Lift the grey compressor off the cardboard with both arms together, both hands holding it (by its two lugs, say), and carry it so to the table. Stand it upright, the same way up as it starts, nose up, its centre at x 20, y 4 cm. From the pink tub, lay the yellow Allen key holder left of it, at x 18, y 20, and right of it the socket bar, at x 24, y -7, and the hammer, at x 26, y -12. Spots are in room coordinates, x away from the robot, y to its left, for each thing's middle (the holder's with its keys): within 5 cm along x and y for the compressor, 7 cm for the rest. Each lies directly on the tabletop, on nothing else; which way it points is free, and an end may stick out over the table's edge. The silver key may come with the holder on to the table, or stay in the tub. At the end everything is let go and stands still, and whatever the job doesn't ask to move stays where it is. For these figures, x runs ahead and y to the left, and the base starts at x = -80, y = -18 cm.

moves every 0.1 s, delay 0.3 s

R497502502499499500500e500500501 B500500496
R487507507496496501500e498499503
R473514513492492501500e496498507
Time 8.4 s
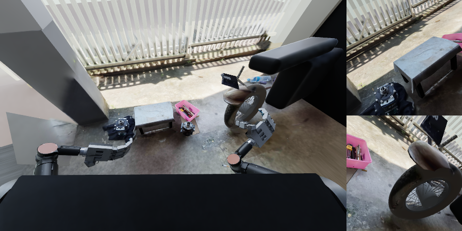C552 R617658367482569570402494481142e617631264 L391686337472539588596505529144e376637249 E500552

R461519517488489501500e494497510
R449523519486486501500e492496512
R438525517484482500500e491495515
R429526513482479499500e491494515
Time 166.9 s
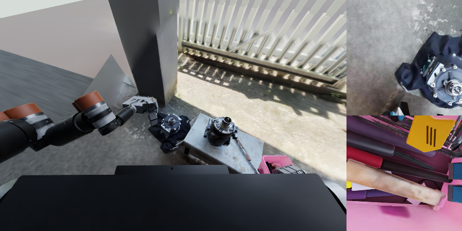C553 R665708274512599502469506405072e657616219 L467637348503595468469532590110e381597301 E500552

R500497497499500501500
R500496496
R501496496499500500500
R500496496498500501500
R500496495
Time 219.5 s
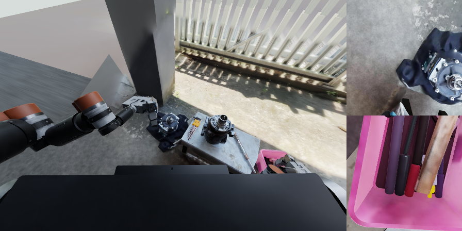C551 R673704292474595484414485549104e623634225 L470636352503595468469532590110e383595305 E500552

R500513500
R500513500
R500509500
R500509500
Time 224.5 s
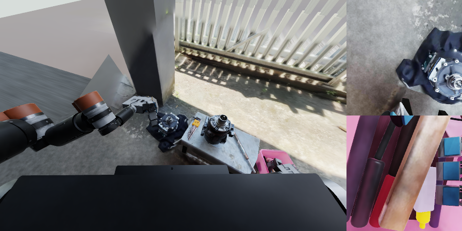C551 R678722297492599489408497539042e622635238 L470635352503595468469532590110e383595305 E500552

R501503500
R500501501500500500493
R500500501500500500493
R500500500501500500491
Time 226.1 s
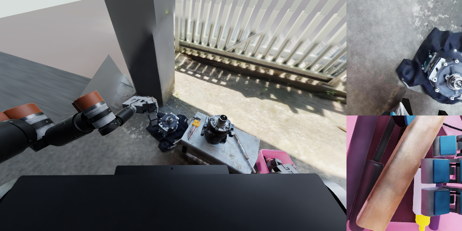C551 R678723298493599489408498539013e622635239 L470635352503595468469532590110e383595305 E500552

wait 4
R500498500
R500496500
R500493500
R500490500
R501489499500499500500
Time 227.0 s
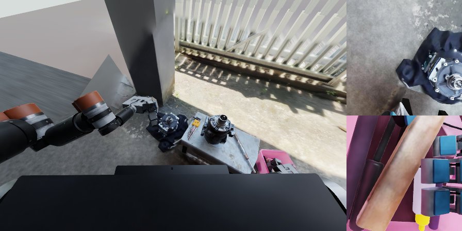C551 R678722298493599489408498539013e622635238 L470635352503595468469532590110e383595305 E500552

R502488499
R502489499500499500500
R502489499500498500500
R503488498500498500500
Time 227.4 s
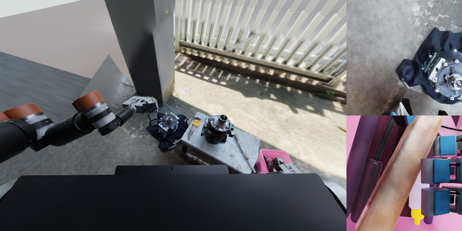C551 R678718297493599489408498538013e624635234 L470635352503595468469532590110e383595305 E500552

R503487498500498500500
R502489499
R502489499501499500500
R503487499501498500500
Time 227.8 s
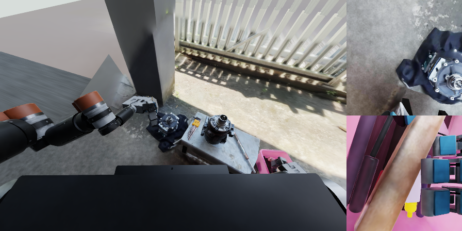C551 R679713297493599488407498536013e626634229 L470636352503595468469532590110e383595305 E500552

R504487499
R504487499
R502492499
R502492499500499500500
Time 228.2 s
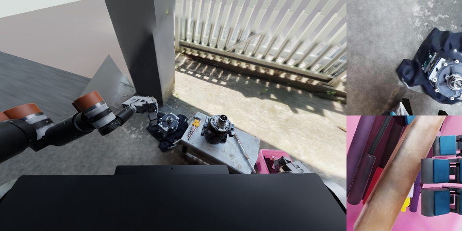C551 R680707297494599489406498534013e628633224 L470636352503595468469532590110e383595305 E500552

R503488499
R503487499
R503487500500499500500
R503492500
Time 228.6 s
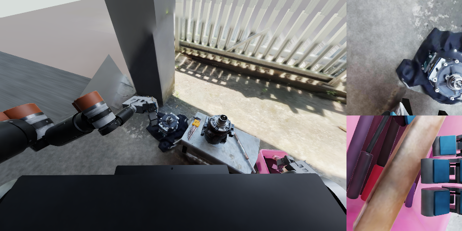C551 R681703296494599489405498533013e630632221 L470636352503595468469532590110e383595305 E500552

R503491499
R503488499
R502493500
hold
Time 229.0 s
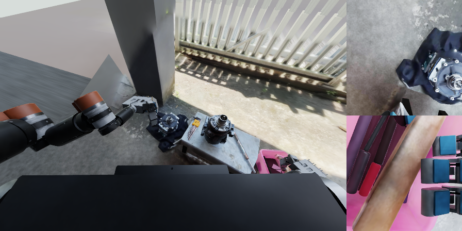C551 R683698296494599488405498532013e631631219 L470636352503595468469532590110e383595305 E500552

hold
hold
R499494500501498500500
R499488500501497500500
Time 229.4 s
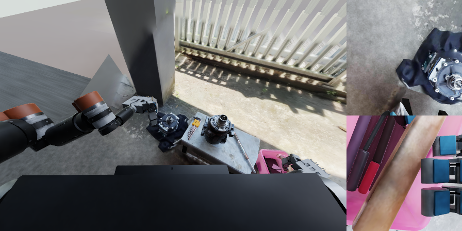C551 R683696296494599488405498532013e632630217 L470636352503595468469532590110e383595305 E500552

R500492500
R499491501501498500500
R498488501501497500500
R499487500501497500500
R499487501501498501500
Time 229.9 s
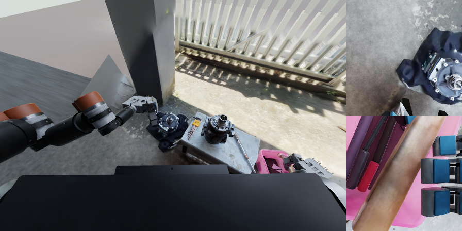C551 R683692296494599489404497529013e633629215 L470636352503595468469532590110e383595305 E500552

R499487500501498501500
R499488500501497500500
R499489500
R498488501501498500500
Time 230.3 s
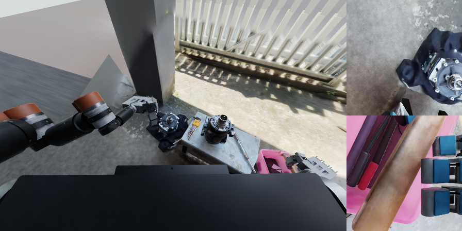C551 R682686296494599491403496525013e635627211 L470636352503595468469532590110e383595305 E500552

R498487501502497501500
R499487500501497501500
R499487500501497500500
R499487501
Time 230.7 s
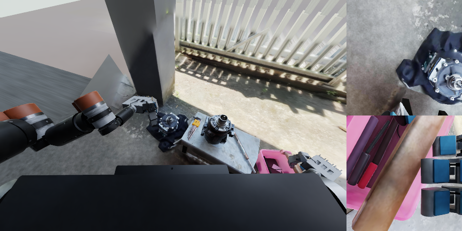C551 R681680297494599492402496521013e636625208 L470636352503595468469532590110e383595305 E500552

R499490500500498500500
R498490502501497501500
R497488502501497501500
R496488502501498500500
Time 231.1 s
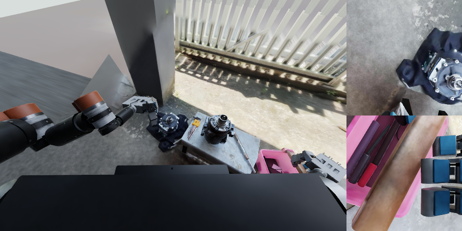C551 R681675297494600493402495517013e638623205 L470636352503595468469532590110e383595305 E500552

R496488502501498500500
R495488502501497500500
R495488502501497500500
R494489504501497501500
